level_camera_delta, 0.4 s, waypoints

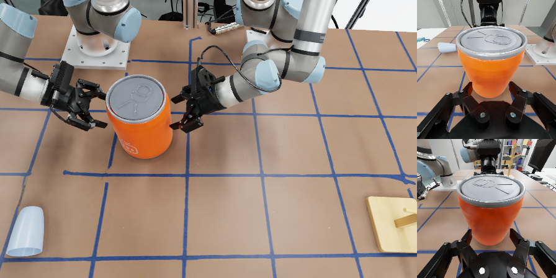R -247 670 452, 82 57 2, 3 0 -100, 88. L -69 670 453, -82 57 -2, -2 0 100, 89. Camera 807, 6 87 49, 100 -6 0

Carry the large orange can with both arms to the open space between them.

R512520500500500500499 L487520502500500500500
